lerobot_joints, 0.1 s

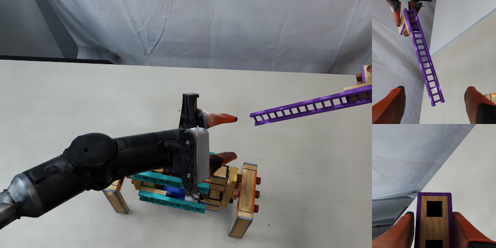R joints -32 87 -81 51 65 3, 393 -360 343, 74 36 -57, -36 -50 -78, 31. L joints -36 82 -58 86 -22 -30, 252 -69 328, 38 -88 -28, -66 -5 -75, 56. Camera -7 -9 758, 55 3 -83, 5 -100 0
{"right_j1.pos": -31.7, "right_j2.pos": 87.3, "right_j3.pos": -80.9, "right_j4.pos": 51.0, "right_j5.pos": 65.4, "right_j6.pos": 2.8, "right_grip.pos": 31, "left_j1.pos": -36.5, "left_j2.pos": 82.3, "left_j3.pos": -57.9, "left_j4.pos": 86.2, "left_j5.pos": -22.2, "left_j6.pos": -30.2, "left_grip.pos": 57}

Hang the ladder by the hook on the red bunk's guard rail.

{"right_j1.pos": -32.5, "right_j2.pos": 83.1, "right_j3.pos": -82.5, "right_j4.pos": 47.9, "right_j5.pos": 66.0, "right_j6.pos": -13.0, "right_grip.pos": 0, "left_j1.pos": -36.6, "left_j2.pos": 83.6, "left_j3.pos": -57.6, "left_j4.pos": 86.7, "left_j5.pos": -20.2, "left_j6.pos": -30.0, "left_grip.pos": 57}
